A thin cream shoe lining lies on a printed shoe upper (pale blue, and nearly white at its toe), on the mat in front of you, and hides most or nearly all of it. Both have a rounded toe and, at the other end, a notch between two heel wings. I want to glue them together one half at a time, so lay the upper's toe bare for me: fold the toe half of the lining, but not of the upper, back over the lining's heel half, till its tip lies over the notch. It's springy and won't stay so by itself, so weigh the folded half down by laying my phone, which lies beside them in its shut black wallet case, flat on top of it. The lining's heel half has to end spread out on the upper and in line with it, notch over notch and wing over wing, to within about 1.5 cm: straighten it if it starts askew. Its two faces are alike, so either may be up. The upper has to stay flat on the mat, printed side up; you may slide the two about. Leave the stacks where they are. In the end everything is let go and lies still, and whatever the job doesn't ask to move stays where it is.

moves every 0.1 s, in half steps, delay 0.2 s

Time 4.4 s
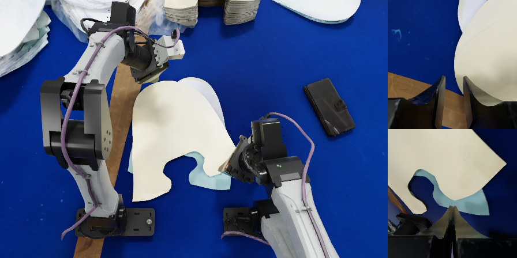C573 R522707287463588528579546460000 L477709352554583514524500403025

L503500494
L500500496
L498500496
L498500496
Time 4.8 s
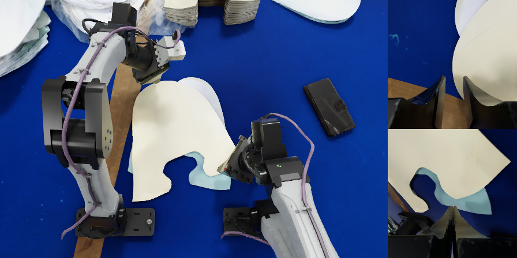C573 R521707287461588528579547460000 L478709352556582513523500403025

L498500496
L498500496
L498500496
hold
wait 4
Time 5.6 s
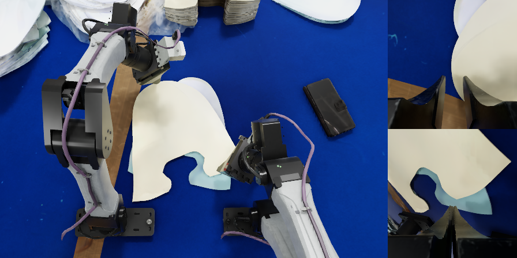C573 R521707287461588528578547460000 L478709351556582512523499403025

L502506502
L506514505
L506522505
L503528506
L501524510
L501522514
L500518516
L500520516
